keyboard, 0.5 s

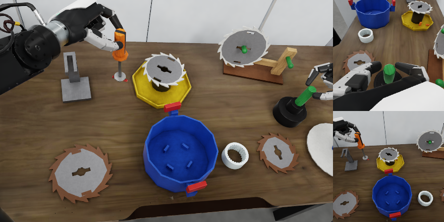R 490 572 465, -79 59 -17, -22 -2 97, 26, tips -5 119 183, -5 163 178, -14 122 115, -33 124 111, -52 127 109. L -40 468 476, 82 57 6, 1 -12 99, 24, tips 9 122 179, 8 165 176, 17 124 114, 36 124 110, 55 128 108. Camera 724, 12 84 53, 99 -14 0

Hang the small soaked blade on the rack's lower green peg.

R> a52 r38 s23 k17 e13 j9 z7 L> a92 f42 s31 q9 x24
